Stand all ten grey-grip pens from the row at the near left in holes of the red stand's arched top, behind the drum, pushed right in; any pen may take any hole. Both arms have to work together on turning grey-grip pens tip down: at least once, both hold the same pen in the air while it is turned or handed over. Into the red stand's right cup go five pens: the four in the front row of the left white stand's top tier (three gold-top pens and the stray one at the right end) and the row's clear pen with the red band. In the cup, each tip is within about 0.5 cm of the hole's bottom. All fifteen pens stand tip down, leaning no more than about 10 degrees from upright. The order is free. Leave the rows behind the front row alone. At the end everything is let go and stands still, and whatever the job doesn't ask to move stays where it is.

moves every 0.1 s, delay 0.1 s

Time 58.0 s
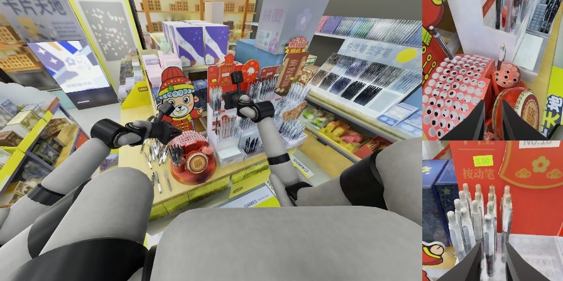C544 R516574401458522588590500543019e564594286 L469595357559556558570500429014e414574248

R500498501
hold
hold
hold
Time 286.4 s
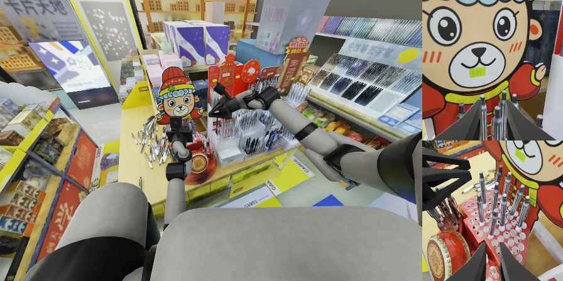C544 R499588379416553511513501599011e586567298 L467592374497491600600500503019e477612241

L467498495492501499500
L479496497495501499500
L480500498494499499500
L476508498491498498500
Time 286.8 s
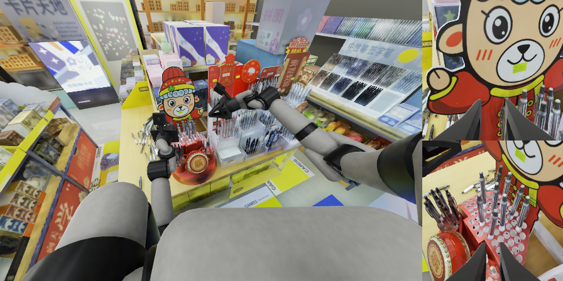C544 R499588379416553511513501599011e586567298 L454592372496502600600500504019e475612241

L466510497490496499500e487498506
L481504499494498499500e488498504
L482507499493497500500
L477516498490496499500
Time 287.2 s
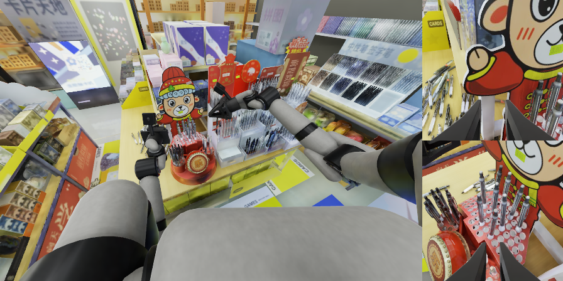C544 R499588379416553511513501599011e586567298 L444597371492514599600499508019e471612243

L469519497489494499500
L484511500493497499500
L487513500492498498507
L480519499488497498507
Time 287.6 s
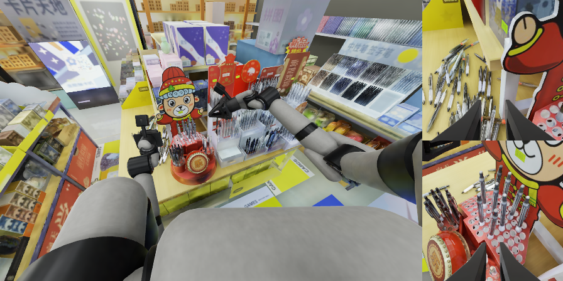C544 R499588379416553511513501599011e586567298 L434603369485527595599500516020e469611246

L477521499488497498505e484496511
L481520500487498497500e482495512
L480524498485497497500
L483517499488497498500
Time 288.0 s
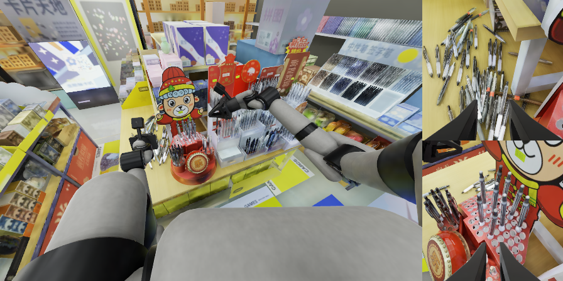C544 R499588379416553511513501599011e586567298 L426613368483545588598499520025e465610250

L485518498488498498500
L483524496485497497500
L485519496488498498500
L489518494489498497500
